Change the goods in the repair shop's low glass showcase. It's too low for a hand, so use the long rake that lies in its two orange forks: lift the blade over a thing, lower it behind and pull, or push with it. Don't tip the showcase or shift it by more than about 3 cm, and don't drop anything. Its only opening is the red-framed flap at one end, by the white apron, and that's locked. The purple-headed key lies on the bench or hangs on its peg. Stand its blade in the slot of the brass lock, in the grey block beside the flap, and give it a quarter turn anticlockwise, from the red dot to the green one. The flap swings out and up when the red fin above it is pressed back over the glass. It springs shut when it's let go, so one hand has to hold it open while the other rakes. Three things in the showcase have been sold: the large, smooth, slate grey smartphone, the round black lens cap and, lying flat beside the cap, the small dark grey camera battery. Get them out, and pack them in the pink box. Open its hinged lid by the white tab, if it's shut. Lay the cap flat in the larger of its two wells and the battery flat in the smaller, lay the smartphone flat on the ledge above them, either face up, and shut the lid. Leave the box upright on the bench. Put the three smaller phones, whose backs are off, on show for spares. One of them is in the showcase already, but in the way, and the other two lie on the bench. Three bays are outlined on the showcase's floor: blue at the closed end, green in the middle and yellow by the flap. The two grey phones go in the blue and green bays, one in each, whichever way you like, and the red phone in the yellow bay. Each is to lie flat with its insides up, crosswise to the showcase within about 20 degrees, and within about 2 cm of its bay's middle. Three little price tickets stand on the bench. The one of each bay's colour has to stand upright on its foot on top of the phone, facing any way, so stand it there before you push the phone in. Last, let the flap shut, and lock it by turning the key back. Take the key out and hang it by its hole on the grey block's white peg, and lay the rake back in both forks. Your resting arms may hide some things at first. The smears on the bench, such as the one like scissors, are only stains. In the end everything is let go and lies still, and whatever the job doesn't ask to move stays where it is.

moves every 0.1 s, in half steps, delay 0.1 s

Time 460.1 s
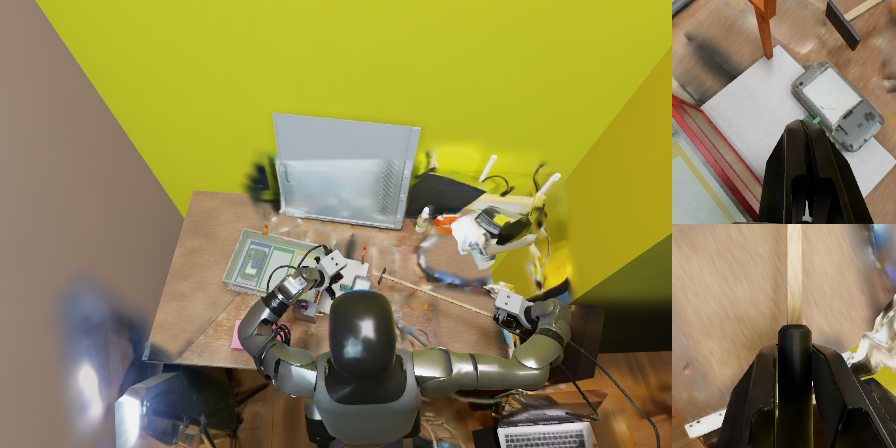C560 R598764334462591518544501590018e588707295 L497766365560573532551496414000e444734320

L527498500507532502500
L523502498505534506500
L523502498504538509500
Re500492507 L520504500505542514514
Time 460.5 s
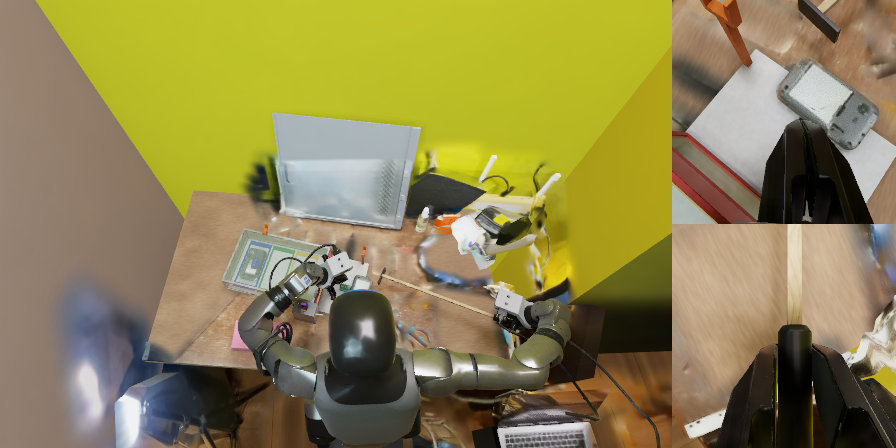C560 R598764334462591518544501590018e588707295 L499768364561576522535499406000e445730324

Re499492508 L518506494505544516507
L511506494503544520506
R502506496 L508506494502542523500
L502506496501536522508
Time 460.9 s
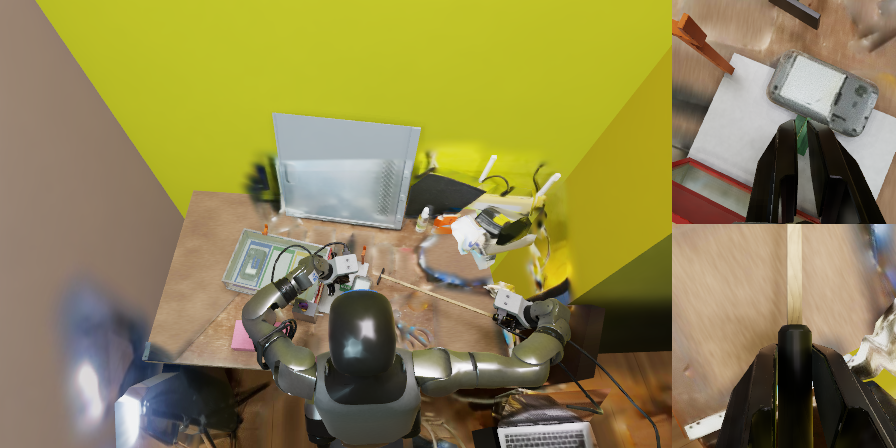C560 R598764334462591518543501590018e588706296 L500770364556582510514502401007e447727328

L499504496500532520507
R503502498 L499500498500526517500
R503502498 L503496500503520510500
L503496500502516509505
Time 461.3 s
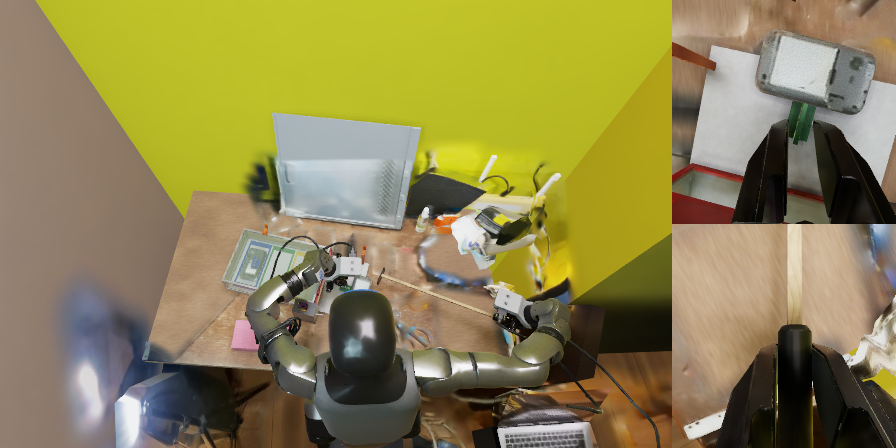C560 R598764335462591518544501590018e588706296 L498772363544590500496502400015e450723331

L504492502502516509505
L502492503501518512500
L501494502501518512500
L501494502500516510500
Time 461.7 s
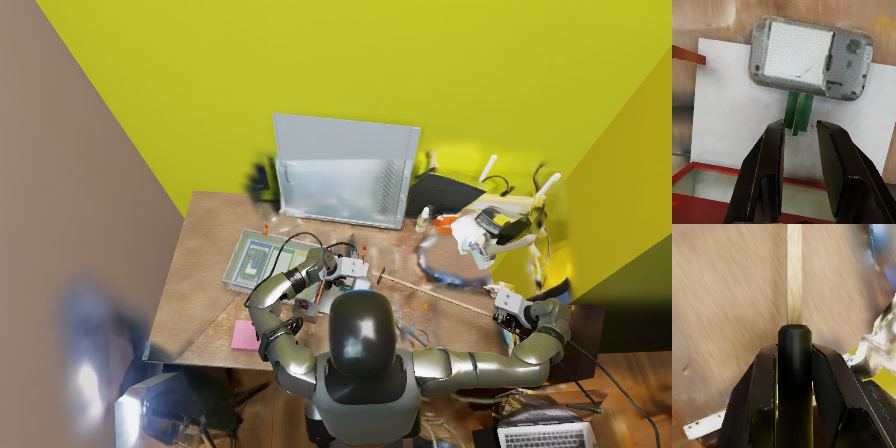C560 R598764335462591518544501590018e588706296 L496772363537593496489500401020e452722333

L502494503502516509505
L502492503503516510505
L501494502501518512500
L501492502501518512500
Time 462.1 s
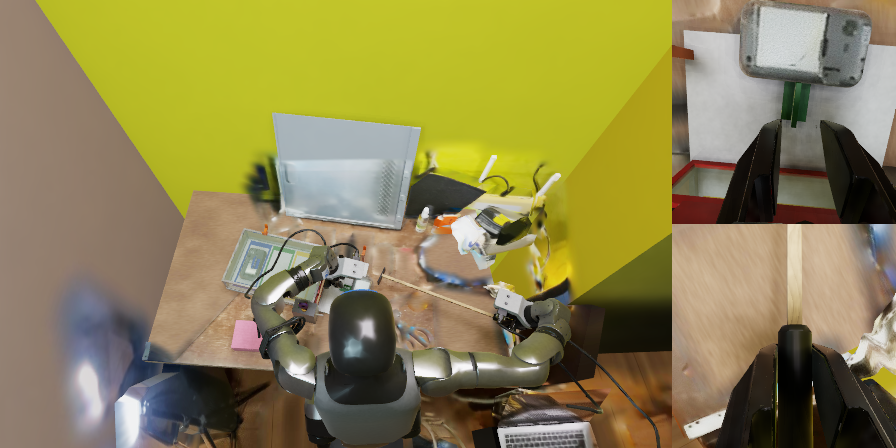C560 R598764334462591518544501590018e588706296 L495773363530595494483499401024e454721334

L500494503501516512500
L504492505502512506500
L508490504501508502500
L511488504502506499500
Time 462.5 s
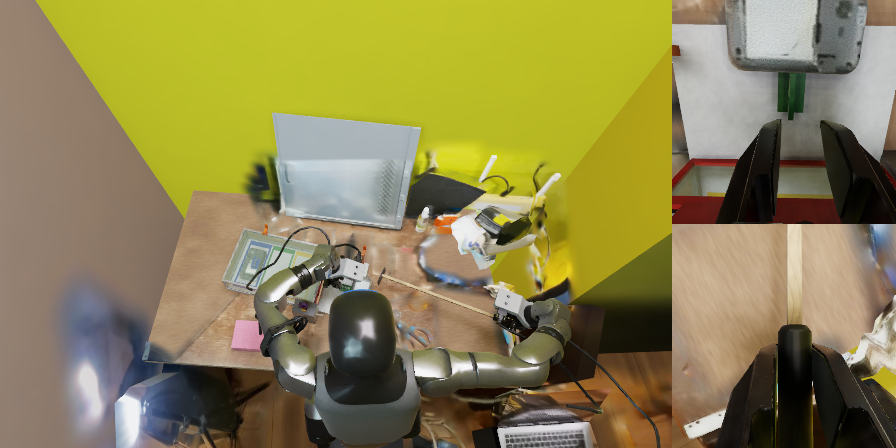C560 R598764334462591518544501590018e588706296 L493774363522597491477496403024e455719335

L511488504503506498500
L511488504502506496500
L511488504502506496500
L511488504502506496500
L511488504
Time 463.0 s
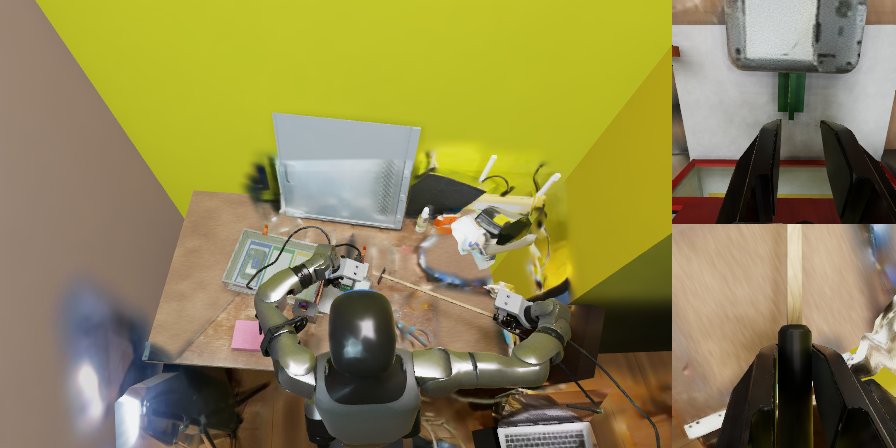C560 R598764334462591518544501590018e588706296 L493774363521597491476496403024e456719335

L511488502
L510488503
L511488502
L512488503
L512488503
L511490502
L511490504
L512488503
L511488502
L511488502
L511488502
L511490504
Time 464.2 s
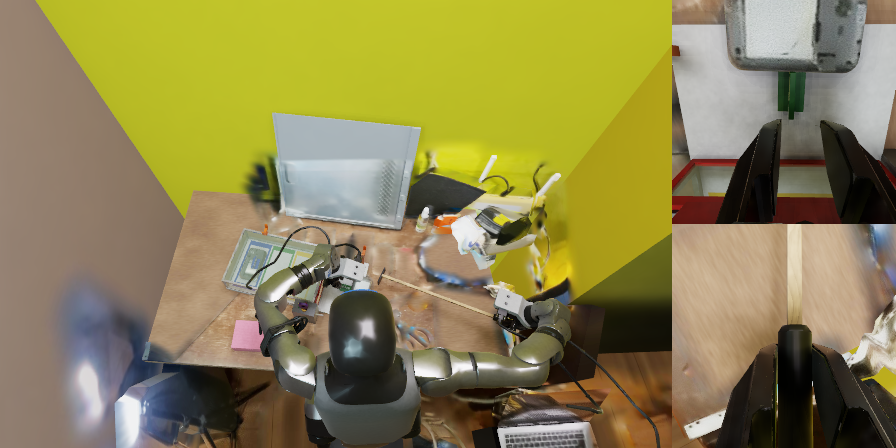C560 R598764334462591518544501590018e588706296 L493774363521597491476496403024e456719335

L511488504
L512488503
L511488502
L511488502
L512488503
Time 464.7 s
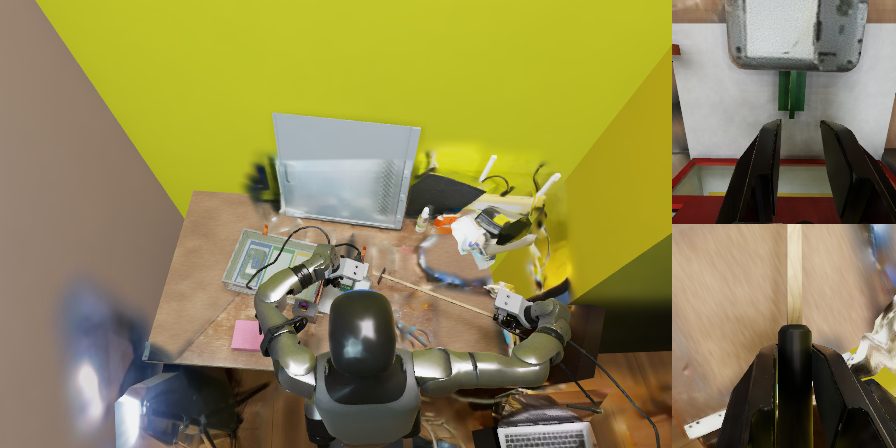C560 R598764334462591518544501590018e588706296 L493774363521597491476496403024e456719335

L512490503
L512490503
L515494504502506496500
L520500503502506496500
L522504503502506496500
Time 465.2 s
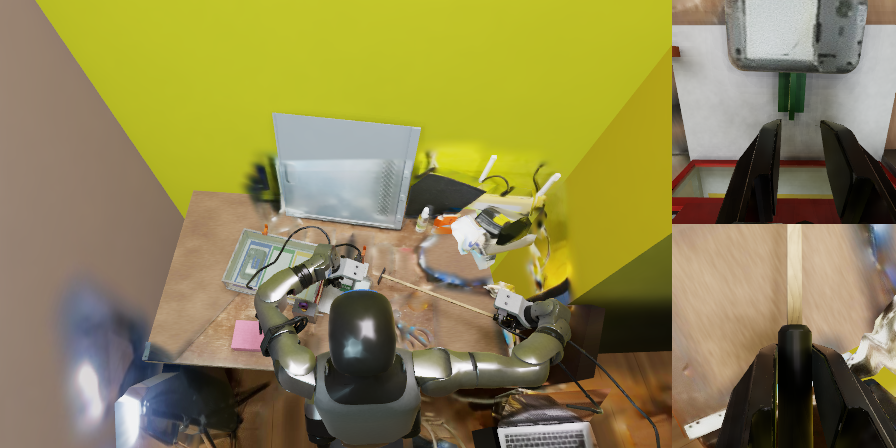C560 R598764334462591518544501590018e588706296 L494774363522597491475496403024e456720335

L521504504503506498500
L518502504503506498500
L517502502503506498500
L517500502502508496500
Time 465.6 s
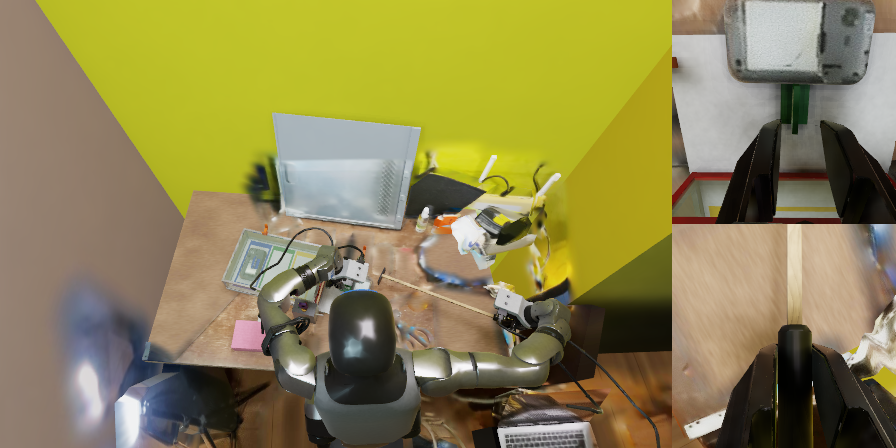C560 R598764334462591518544501590018e588706296 L495776363522597491475497403024e457721336

L515500504502506496500
L514500505502506496500
L512500503502506496500
L512500503502506496500
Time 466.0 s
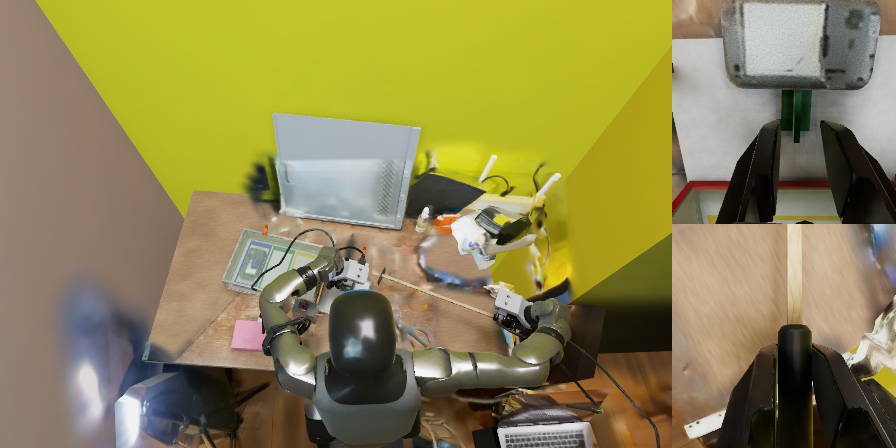C560 R598764334462591518544501590018e588706296 L496778363522597491474497403024e458722336

L512500503502506499500
L512498503
L511498502
L511498502502504496500
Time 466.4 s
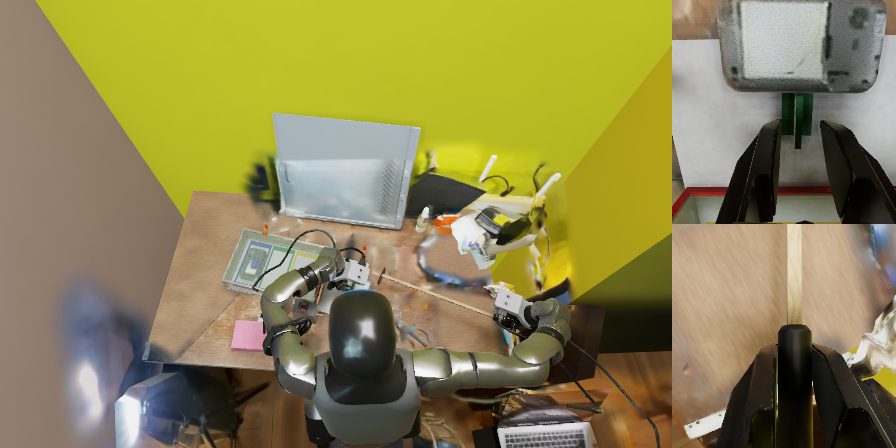C560 R598764334462591518544501590018e588706296 L496779363521597491474497404024e459723336

L512500503502504496500
L512500503502506496500
L511500504502506496500
L511498502502506496500
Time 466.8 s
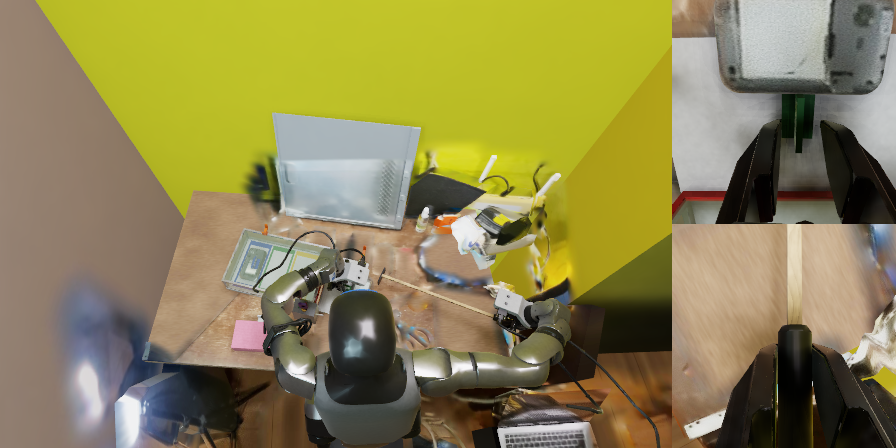C560 R598764334462591518544501590018e588706296 L496781363522597491474497403024e459723335

L512494503502504496476
L512492503502504496476
L511492502500506497489
L513492500
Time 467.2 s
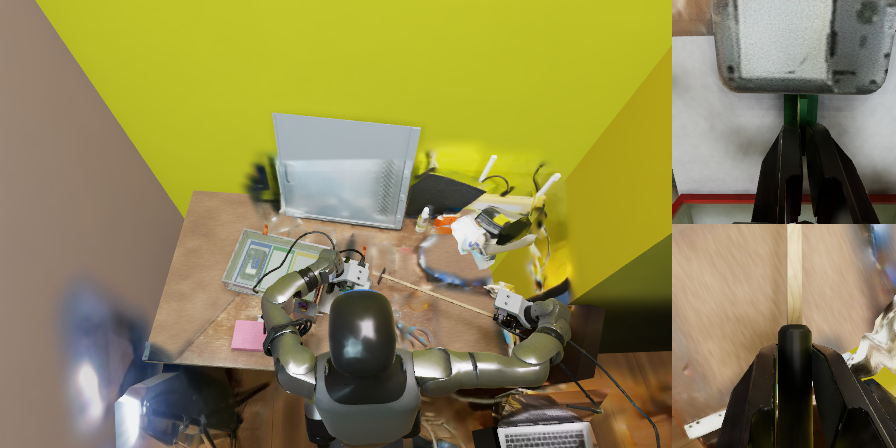C560 R598764334462591518544501590018e588706296 L496782364522597491474497403004e459724335

L511492502
L511492502
L513492500
L513492500
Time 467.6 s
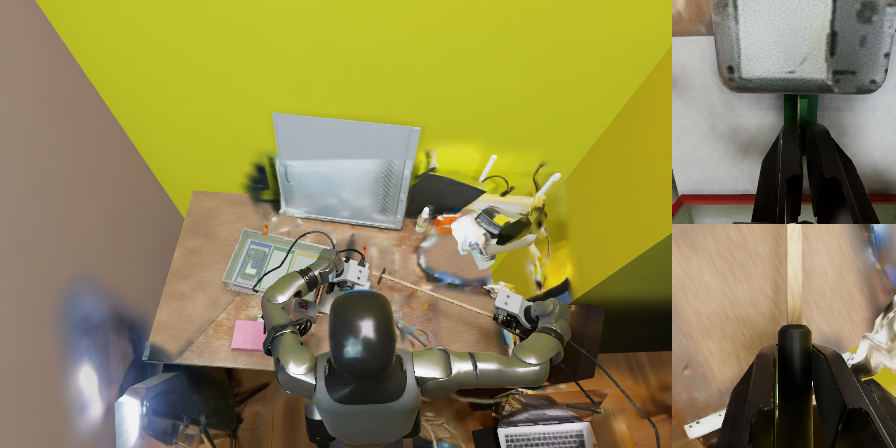C560 R598764334462591518544501590018e588706296 L496782364522597491474497404004e459724335

L513492500
L511492502
L513492500
L511492502
L510492503
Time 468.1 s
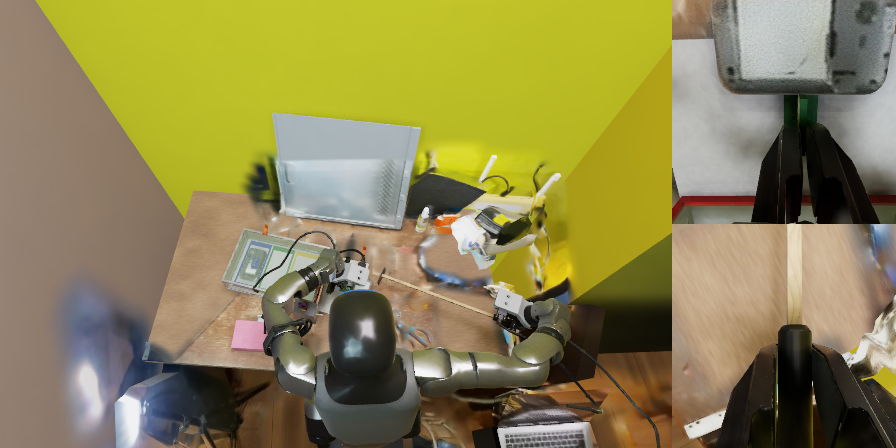C560 R598764334462591518544501590018e588706296 L496782363522597491473497404004e459724335

L510492503
L508492501
L508492501
L508492501
L507492502
L507492502
L507492502
L508492504
L507492502
L507492502
L507492502
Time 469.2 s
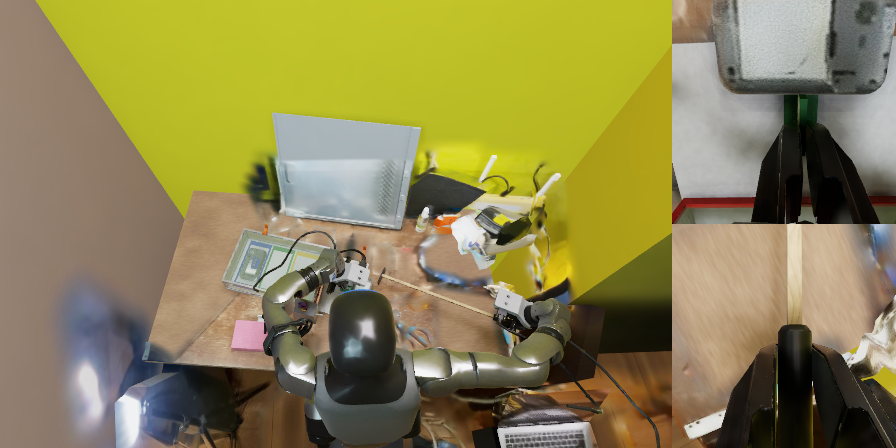C560 R598764334462591518544501590018e588706296 L497781364522597491472497404004e459724335

L507492502
L507494502
L507494502
L507494502
L506494501
L506494501
L506494501
L504494502
L500484503
L497476502
L502462499502498499497
L512452493
L524462489499496498497
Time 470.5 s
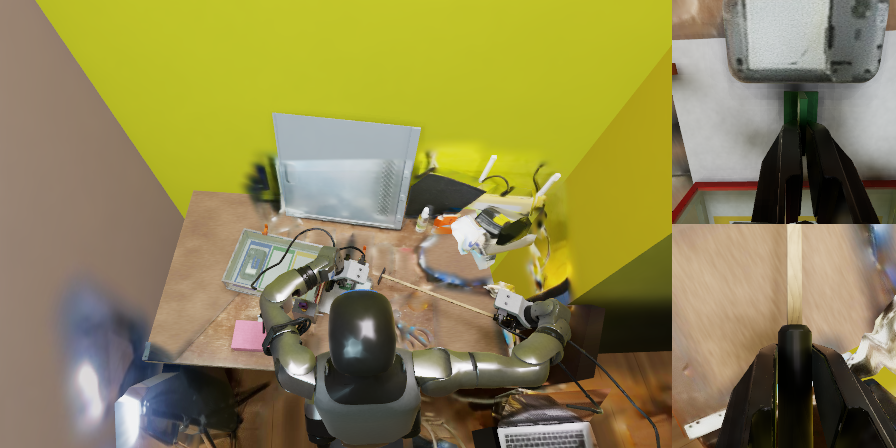C560 R598764334462591518544501590018e588706296 L496777364522597492472498404004e459722336

L532478489
L536490491
L536490491
L536492491
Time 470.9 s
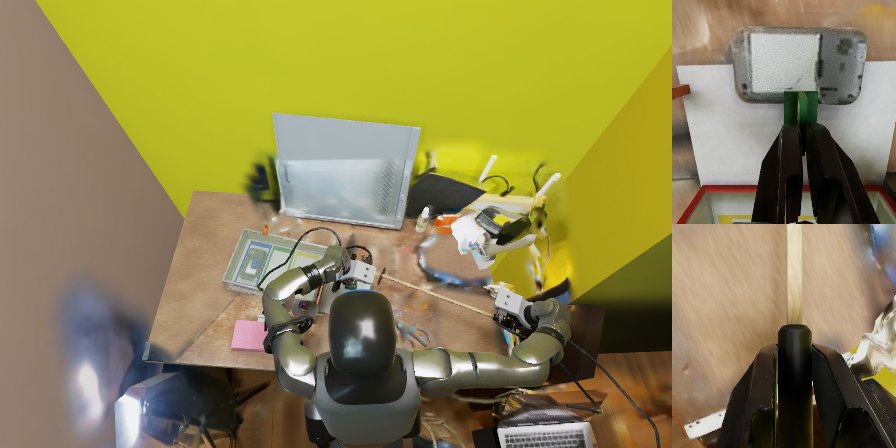C560 R598764334462591518544501590018e588706296 L501774362521597491473497404004e461720337

L535494494
L537494492
L534494495
L522494499
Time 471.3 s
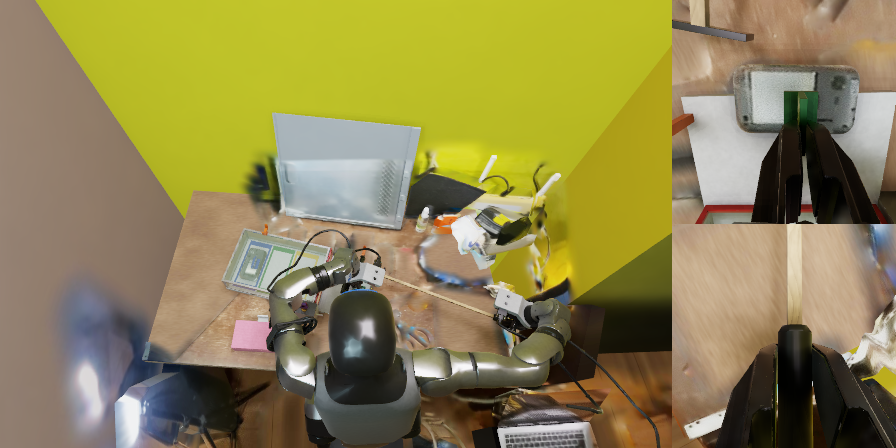C560 R598764334462591518544501590018e588706296 L507774360521597491473497404004e465721338

L524494499
L528494497
L535494494
L529494496
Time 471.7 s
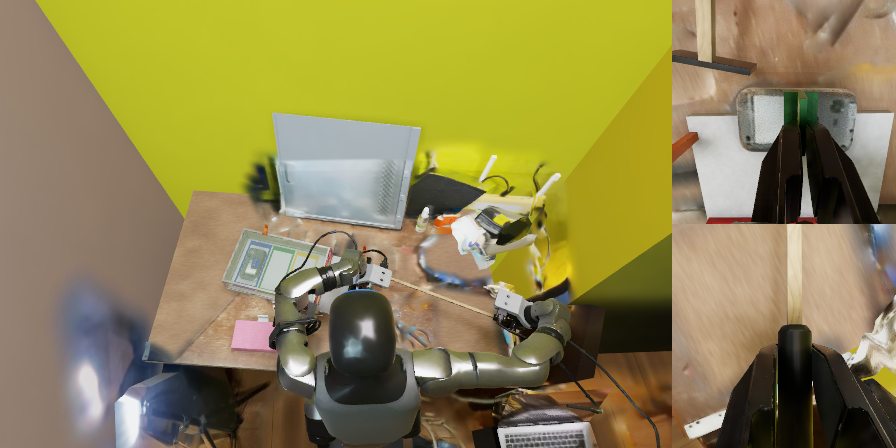C560 R598764334462591518544501590018e588706296 L511774359522597491473497404004e468721338

L523494498
L522496499
L523498498
L523498498
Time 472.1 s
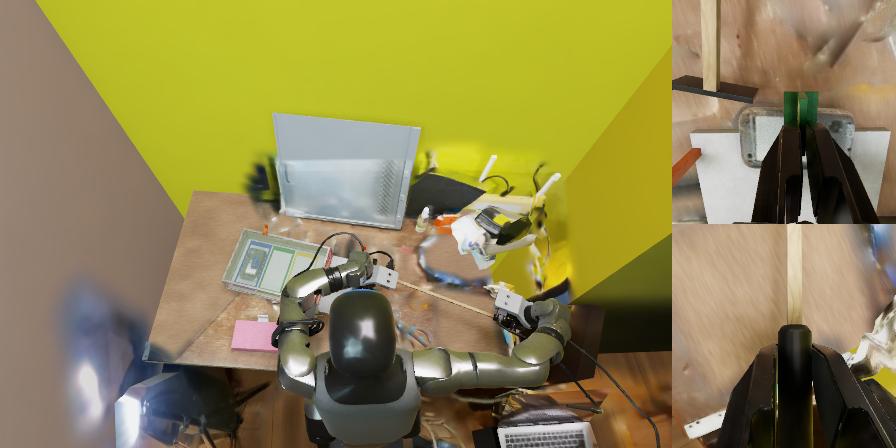C560 R598764334462591518544501590018e588706296 L515774358521597491473497404004e472721338

L520496497
L519496498
L519496498
L517496500
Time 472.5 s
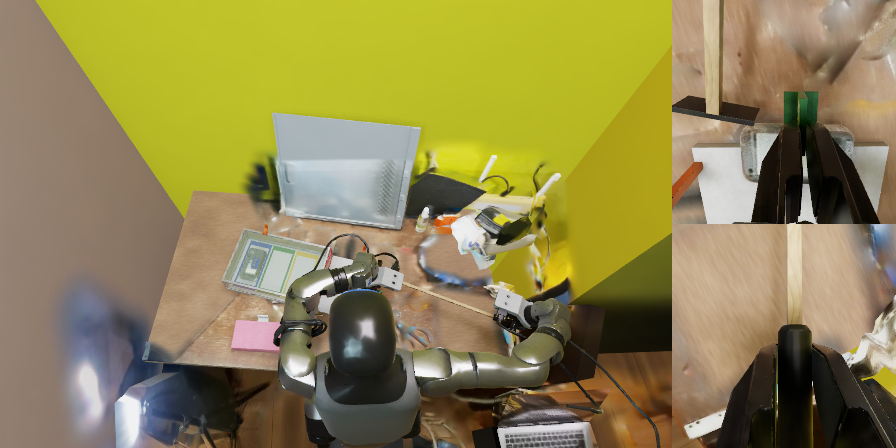C560 R598764334462591518544501590018e588706296 L519774357522597491473497404004e475721338

L513496500
L510500500
L507504500
L507506500
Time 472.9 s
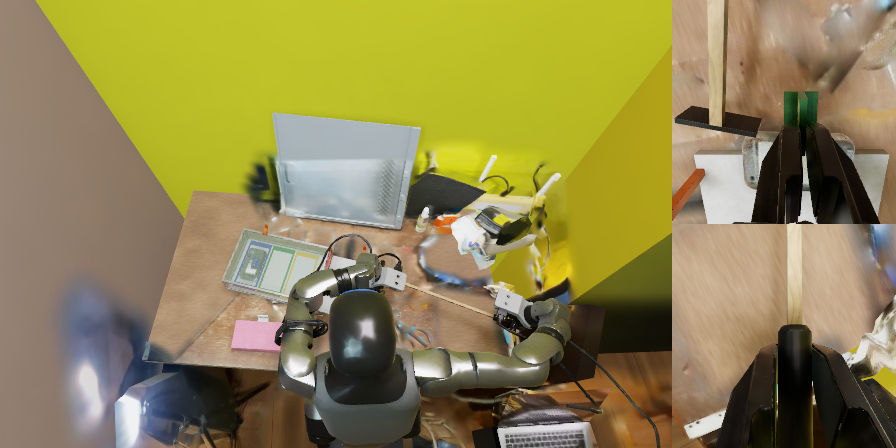C560 R598764334462591518544501590018e588706296 L520774357522597492474498403004e477722338

L508508497
L508508497
L506506498
L504506499
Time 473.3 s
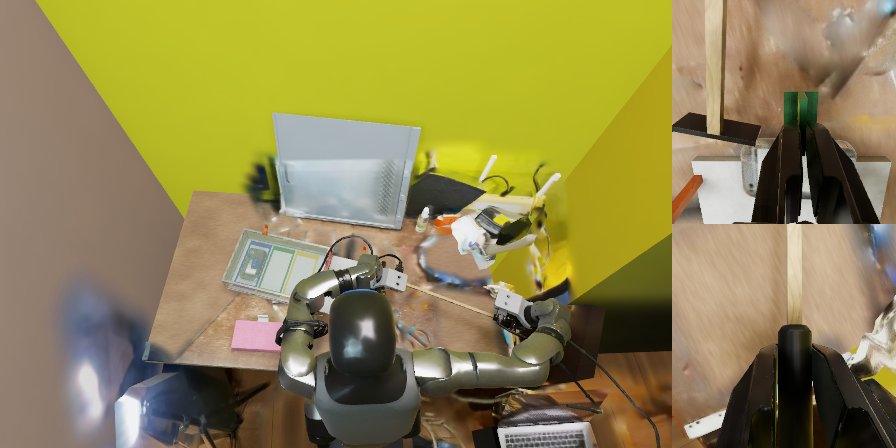C560 R598764334462591518544501590018e588706296 L521775357522597492474497403004e477722338

L503508498
L503510498
L502510499
L503510500
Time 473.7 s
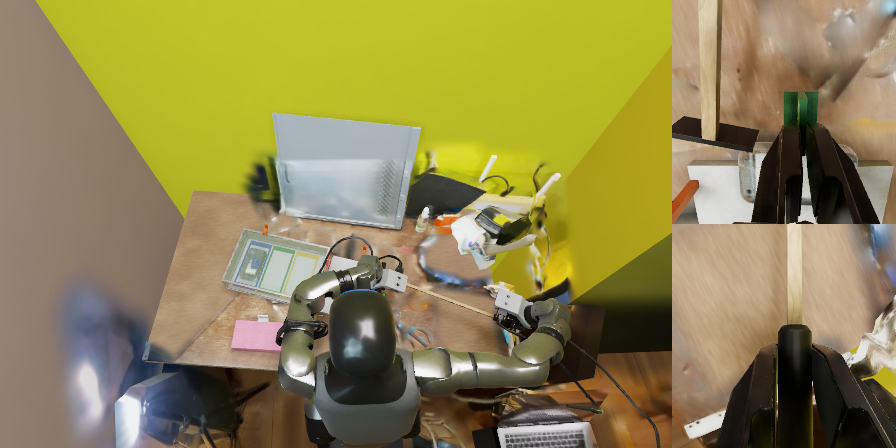C560 R598764334462591518544501590018e588706296 L521777357522597491475497403004e478723338

L503508500
L503506500
hold
hold
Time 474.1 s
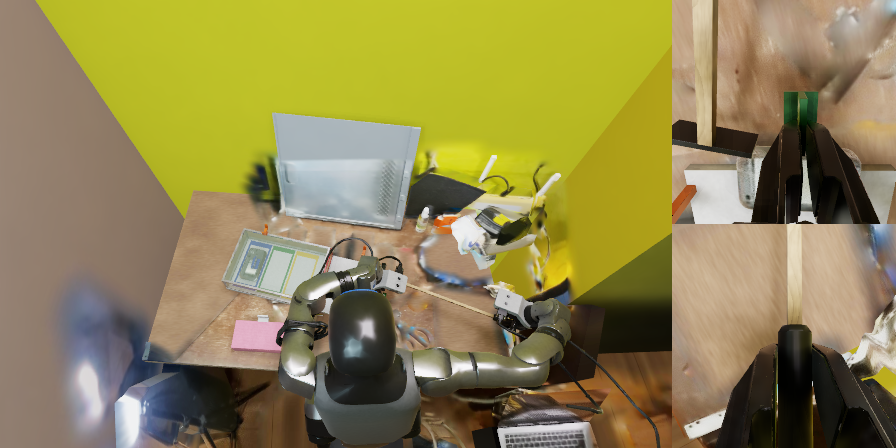C560 R598764334462591518544501590018e588706296 L521778357522597491475497403004e478724337

hold
hold
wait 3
L496506501
L491510504
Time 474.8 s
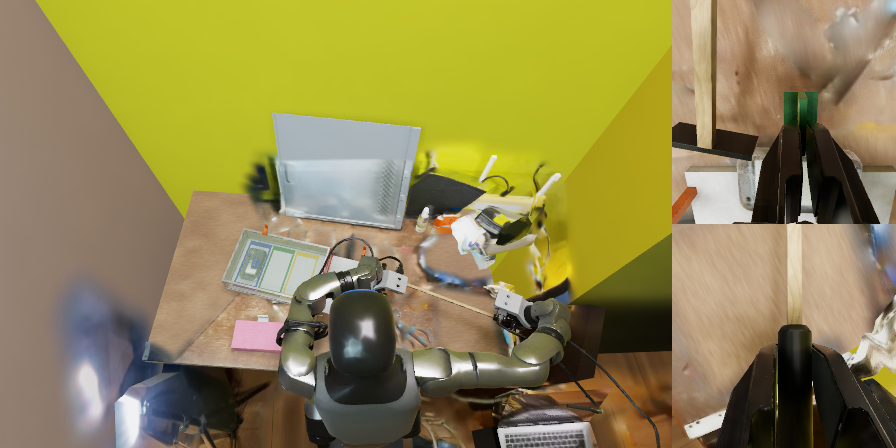C560 R598764334462591518544501590018e588706296 L522778357522597491474497404004e478724337

L491508504
L494504505
L491500504
L484500505
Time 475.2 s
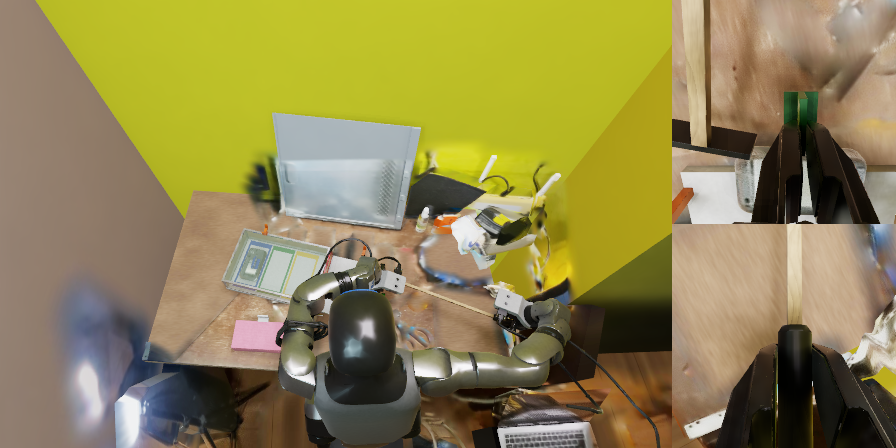C560 R598764334462591518544501590018e588706296 L521780357522597491474497404004e477725337

L479500506
L480500503
L480498503
L480498503
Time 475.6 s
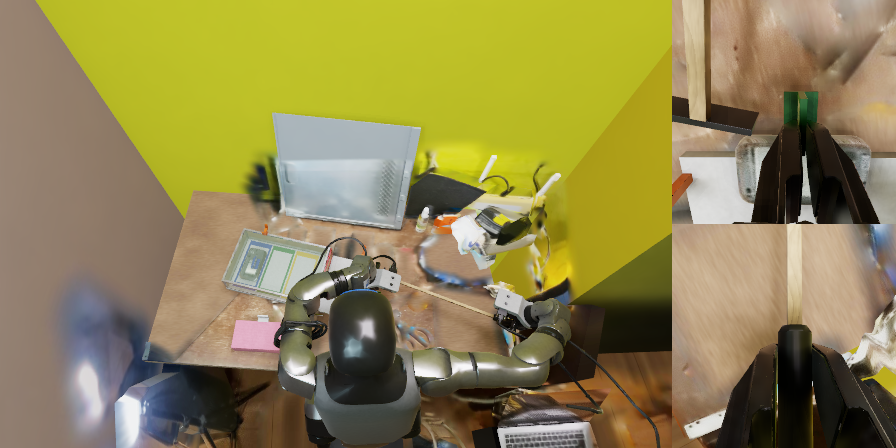C560 R598764334462591518544501590018e588706296 L517780358523597492474498403004e474725337

L481498502
L481500502
L479500506
L481500504
